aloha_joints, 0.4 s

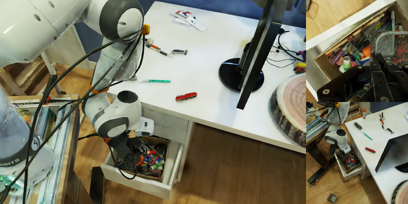R joints 40 71 -2 -130 10 199 -8, 284 165 -209, 1 -11 -99, -63 77 -9, 5. Camera 336 -319 749, 4 62 -78, 100 -6 0
[0.690, 1.246, -0.037, -2.277, 0.166, 3.465, -0.147, 0.06]

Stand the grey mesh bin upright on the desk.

[0.707, 0.934, -0.042, -2.538, 0.187, 3.413, -0.148, 0.01]
